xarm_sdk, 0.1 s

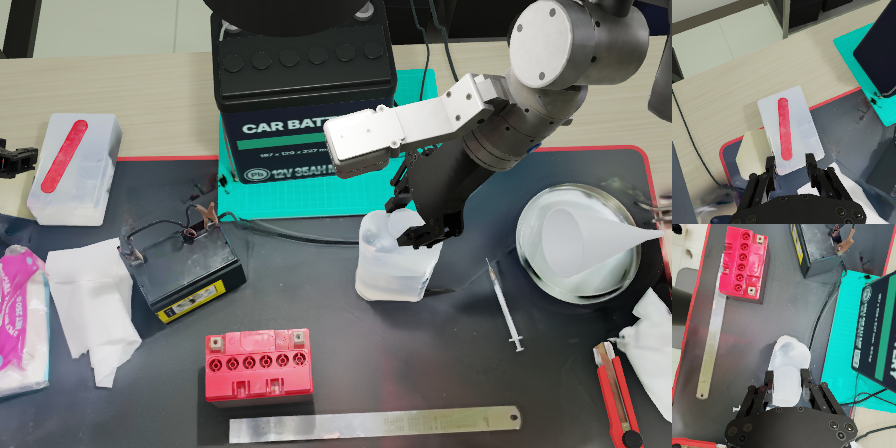R 383 -48 196, -11 40 -91, 97 26 -1, 30. L 495 369 145, 53 -21 -82, -33 -94 3, 33. Camera 121 22 823, 38 -1 -92, -2 -100 0
right.set_servo_cartesian([382.5, -47.6, 196.3, -179.6, -24.8, 104.8])
right.set_gripper_position(350)
left.set_servo_cartesian([495.4, 368.7, 145.1, 177.6, -35.0, -17.6])
left.set_gripper_position(389)

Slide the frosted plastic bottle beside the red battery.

right.set_servo_cartesian([368.8, -46.4, 210.2, -179.8, -24.8, 105.8])
right.set_gripper_position(142)
left.set_servo_cartesian([495.2, 368.7, 144.9, 177.6, -35.0, -17.6])
left.set_gripper_position(395)
